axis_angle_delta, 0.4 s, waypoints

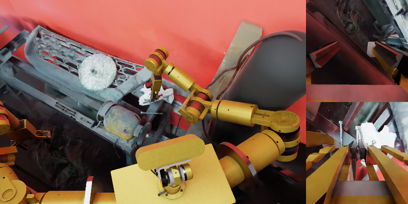R 525 -110 71, 1 11 -99, 99 -16 -1, 7. L 351 489 189, 2 0 -100, 0 -100 0, 91. Camera -170 87 1255, 49 -14 -86, -27 -96 0

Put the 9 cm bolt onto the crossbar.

right position: -7.5 4.3 -1.7; rotation: 0.09 0.65 -0.75 6.1; gripper: 0.0
